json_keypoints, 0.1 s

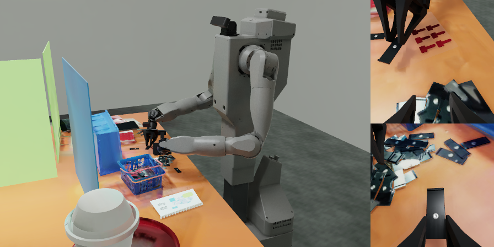R 521 -166 50, 36 72 -59, 84 -52 -12, 21. L 481 -39 59, -13 -85 -51, -98 19 -6, 37. Camera 954 1706 883, -32 -88 -34, -94 34 0
{"right": {"points": [477.6, -252.0, 120.9, 504.0, -154.9, 52.3, 538.6, -176.4, 47.4]}, "left": {"points": [496.9, 62.3, 120.8, 452.8, -34.0, 57.7, 508.8, -44.8, 60.8]}}

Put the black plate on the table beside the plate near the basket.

{"right": {"points": [471.9, -269.4, 127.8, 493.2, -171.2, 59.3, 527.0, -189.1, 55.0]}, "left": {"points": [513.2, 24.7, 122.0, 463.4, -70.2, 60.5, 520.0, -84.1, 63.9]}}
